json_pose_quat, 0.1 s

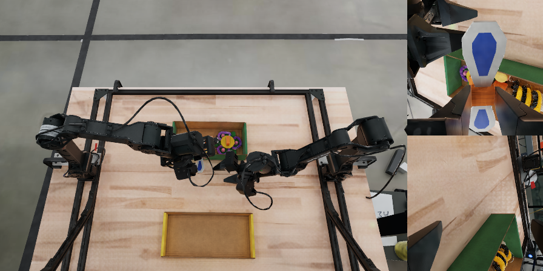R -27 -43 99, 1 86 -50, 26 49 84, 80. L 11 34 198, 17 -50 -85, -3 86 -51, 20. Camera -301 6 1047, 41 1 -91, 0 -100 -1
{"right": {"position": [-0.027, -0.043, 0.099], "rotation": [0.061, -0.115, -0.860, -0.494], "gripper": 0.080}, "left": {"position": [0.011, 0.034, 0.198], "rotation": [0.079, -0.037, 0.960, -0.264], "gripper": 0.020}}

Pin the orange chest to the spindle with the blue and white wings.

{"left": {"position": [0.020, 0.037, 0.207], "rotation": [0.082, -0.039, 0.960, -0.266], "gripper": 0.000}}
